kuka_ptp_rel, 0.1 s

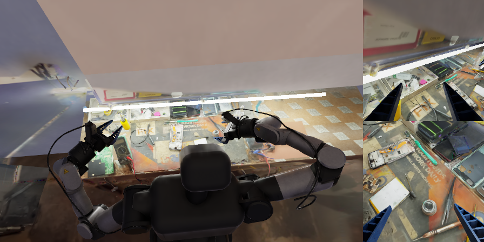R joints 31 -114 -31 -129 55 -29 59, 355 -177 87, 35 59 -73, 83 -56 -6, 101. L joints 4 45 51 -116 -65 -72 -59, 368 325 224, 75 -65 -12, -63 -76 17, 61. Camera -122 40 1145, 46 -2 -89, -9 -100 -2

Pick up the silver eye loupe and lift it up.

R: PTP_REL {A1 -1.29, A2 -3.08, A3 2.03, A4 0.15, A5 -0.42, A6 1.48, A7 0.21}
L: GRIP(61.1)
